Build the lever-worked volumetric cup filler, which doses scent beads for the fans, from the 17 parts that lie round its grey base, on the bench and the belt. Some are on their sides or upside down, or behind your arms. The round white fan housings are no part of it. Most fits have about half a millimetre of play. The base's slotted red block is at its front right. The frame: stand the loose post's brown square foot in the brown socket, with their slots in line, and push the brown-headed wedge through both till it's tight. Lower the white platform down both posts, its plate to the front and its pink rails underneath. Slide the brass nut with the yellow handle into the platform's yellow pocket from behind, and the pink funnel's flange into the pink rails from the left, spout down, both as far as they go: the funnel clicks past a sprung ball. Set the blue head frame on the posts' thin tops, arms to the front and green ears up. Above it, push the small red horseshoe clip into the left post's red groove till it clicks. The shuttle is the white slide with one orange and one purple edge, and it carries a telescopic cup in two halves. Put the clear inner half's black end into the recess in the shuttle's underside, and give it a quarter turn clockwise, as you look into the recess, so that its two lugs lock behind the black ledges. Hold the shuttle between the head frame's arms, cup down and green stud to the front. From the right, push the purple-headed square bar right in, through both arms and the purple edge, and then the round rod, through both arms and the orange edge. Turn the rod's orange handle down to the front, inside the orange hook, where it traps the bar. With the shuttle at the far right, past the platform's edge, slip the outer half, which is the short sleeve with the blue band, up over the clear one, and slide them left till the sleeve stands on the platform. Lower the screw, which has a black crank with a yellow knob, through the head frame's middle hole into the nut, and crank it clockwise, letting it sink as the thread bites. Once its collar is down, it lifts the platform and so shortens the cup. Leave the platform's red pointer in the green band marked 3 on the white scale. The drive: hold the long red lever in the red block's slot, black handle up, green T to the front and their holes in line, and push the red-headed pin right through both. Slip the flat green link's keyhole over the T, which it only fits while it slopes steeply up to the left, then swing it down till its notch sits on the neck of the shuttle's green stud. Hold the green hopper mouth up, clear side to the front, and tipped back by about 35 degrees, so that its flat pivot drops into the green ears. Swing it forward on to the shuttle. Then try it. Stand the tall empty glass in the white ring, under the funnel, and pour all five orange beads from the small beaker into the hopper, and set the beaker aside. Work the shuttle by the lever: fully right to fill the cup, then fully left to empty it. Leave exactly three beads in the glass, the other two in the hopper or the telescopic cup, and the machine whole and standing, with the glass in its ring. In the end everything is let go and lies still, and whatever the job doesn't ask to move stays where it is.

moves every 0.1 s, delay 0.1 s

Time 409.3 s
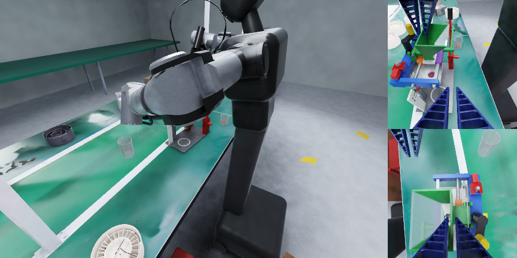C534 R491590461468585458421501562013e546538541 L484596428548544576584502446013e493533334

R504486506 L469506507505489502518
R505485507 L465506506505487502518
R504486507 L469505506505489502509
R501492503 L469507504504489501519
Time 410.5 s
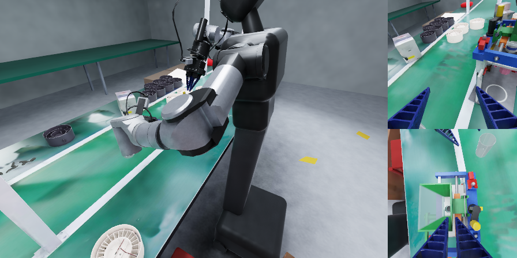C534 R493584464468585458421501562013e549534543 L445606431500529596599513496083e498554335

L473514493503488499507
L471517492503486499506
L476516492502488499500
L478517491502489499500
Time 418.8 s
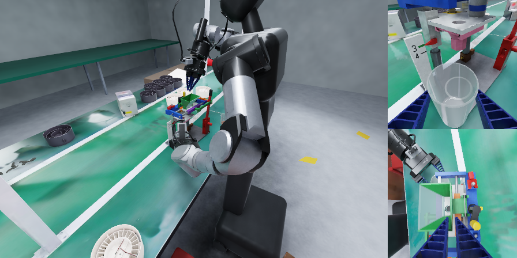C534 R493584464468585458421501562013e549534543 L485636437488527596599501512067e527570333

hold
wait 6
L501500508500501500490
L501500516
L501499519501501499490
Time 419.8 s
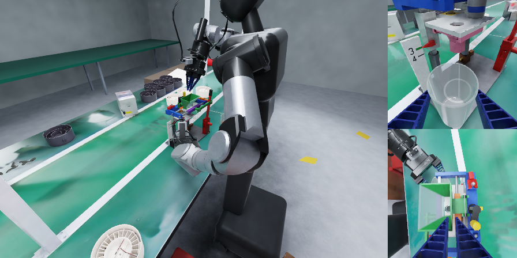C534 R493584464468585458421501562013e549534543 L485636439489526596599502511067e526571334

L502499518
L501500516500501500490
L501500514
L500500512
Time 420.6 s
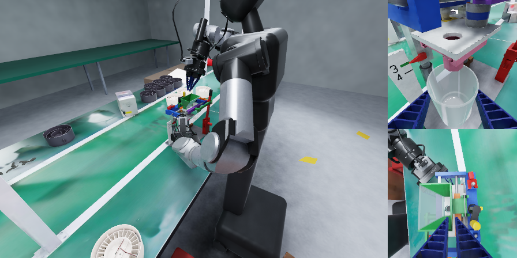C534 R493584464468585458421501562013e549534543 L486635450491526596600501509067e521575337

L500501507
L500501507
L500500504
hold
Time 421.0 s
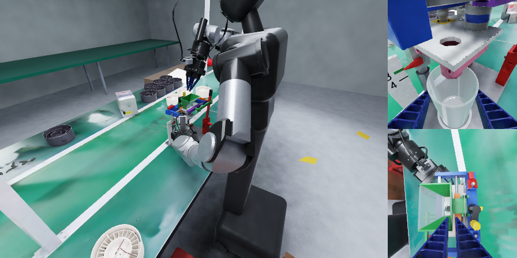C534 R493584464468585458421501562013e549534543 L486635453491526596600501509067e520576339

hold
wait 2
L500502500501501499490
L500504500
L498506499
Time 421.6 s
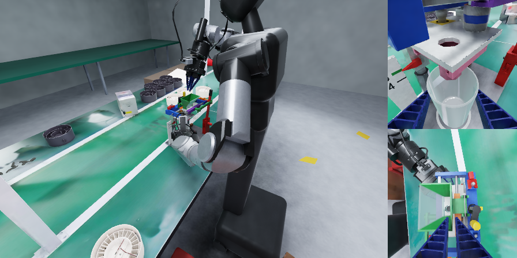C534 R493584464468585458421501562013e549534543 L486636453492525597600501508067e520576339

L499506500500501500490
L500504500
hold
hold
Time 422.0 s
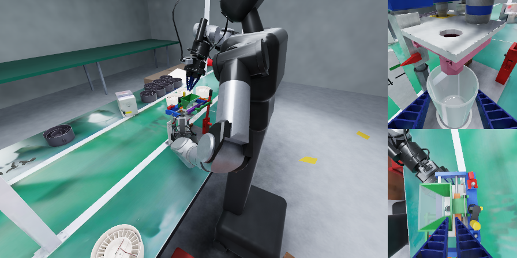C534 R493584464468585458421501562013e549534543 L486638453493525597600500507067e519578340

hold
L500500500500501500518
L500500500500500500518
L499500499500500500514
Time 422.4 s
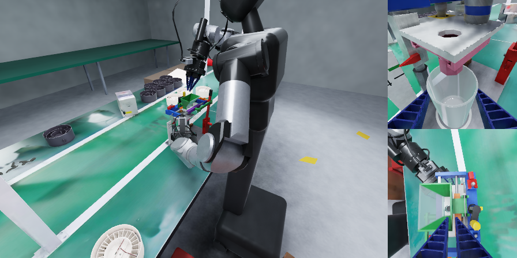C534 R493584464468585458421501562013e549534543 L486637453494525597600500506076e519578340

hold
L499502498
L499502498
hold
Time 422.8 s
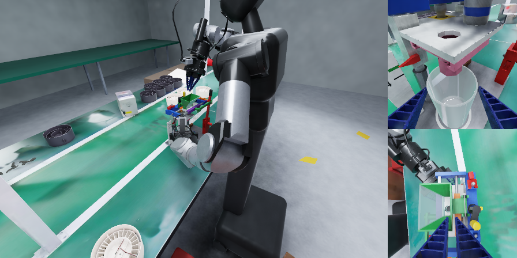C534 R493584464468585458421501562013e550535544 L486637453494524597600500506083e519577340

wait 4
R500502514498502504500 L500499493
R500505529495504507500 L501498487
R502507535494506508500 L501496486
R502509533494507507518 L501496486
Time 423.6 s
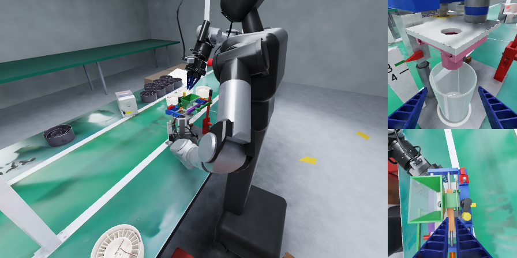C534 R492584472460581456424498565013e560536549 L486637450494525597600500506083e520576338

R504512532495507506518 L501496486
R504514533496507506510 L502496485
R503509519498504504500 L501497491
R504511518498505502518e525507501 L501498492
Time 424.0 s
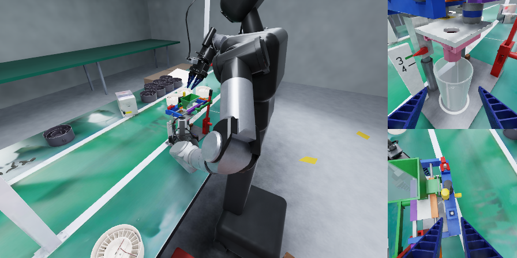C534 R493589486448573456431495572030e582539554 L486636444494525597600500506083e523573335

R504514524497507504518e534506501 L501496489
R506520531498510504510 L502496486
R505513518499506502500 L501497491
R508514516498506501519 L501499497
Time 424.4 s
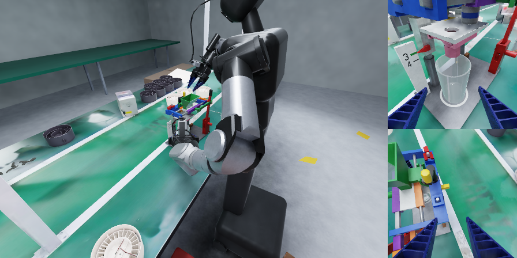C534 R494594495440569460439493579047e593539555 L487634440494525597600500506083e524571334

R508517522498508503518
R512523527499509501510
R508514516499506500500
R510514517499506501507
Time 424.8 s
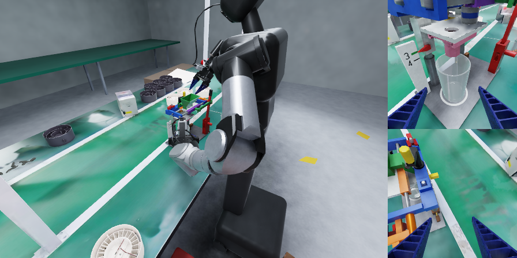C534 R498601504434567465447493585065e602537553 L487634439494525597600500506083e524570333

R512518522499508502507
R517524525499510500500
R511515516499506500500
R513515515499505500500
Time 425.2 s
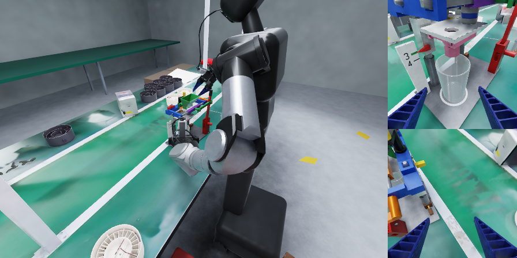C534 R502608512429565472457492590072e609535552 L487634439494525597600500506083e524570333

R516518520499507501500
R521524523499509500500
R514515515500506500500
R515514513499505500500
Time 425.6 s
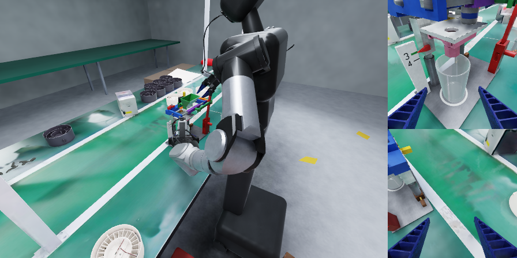C534 R509615520426564478466493594072e615534549 L487634439494525597600500506083e524570333

R519516516499506502500
R525523520499507501500
R516515512499505500500
R518514511499504500500
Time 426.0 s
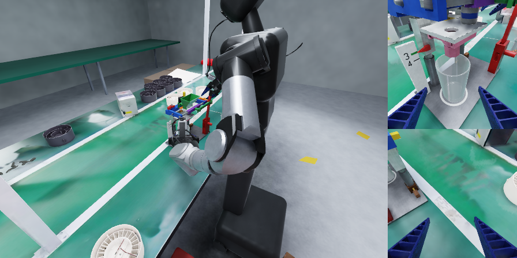C534 R516621526423562483473493596072e622535546 L487634439494525597600500506083e524570333

R523515512498504502500
R530521516498505502500
R519513511499503501500
R520513507498502501500
